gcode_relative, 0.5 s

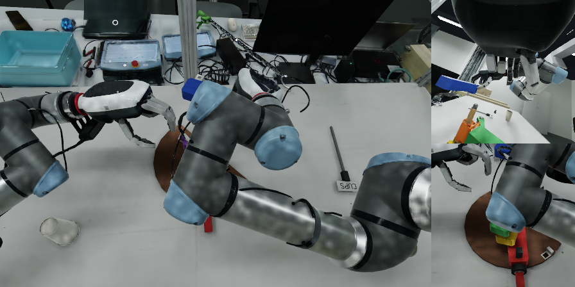R 654 -131 294, 29 63 -72, 90 -43 -2, 38, tips -29 110 191, -30 162 193, -52 159 185, -19 106 114, -62 116 85. L 498 62 359, -82 -52 -24, -30 75 -60, 58, tips -66 -94 181, -64 -170 185, -84 -159 173, -37 -102 119, -79 -117 77. Camera 186 -29 844, 50 -7 -86, -6 -100 5

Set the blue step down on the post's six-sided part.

T1 G91 G1 X-42.6 Y53.1 Z43.8 A0.2 B-0.7 C0.8 S0.0
T2 G91 G1 X0.0 Y0.0 Z0.0 A0.0 B0.0 C0.0 S60.4
